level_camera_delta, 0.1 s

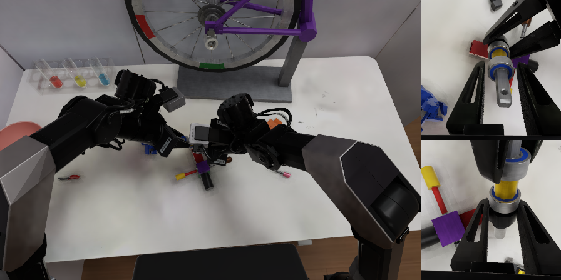R -32 615 271, -71 66 22, 8 -24 97, 26. L -68 572 266, 62 77 16, 55 -28 -78, 34. Camera 696, 0 91 42, 100 0 0

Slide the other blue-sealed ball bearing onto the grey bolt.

R500500500500500500474 L499500500500500500499
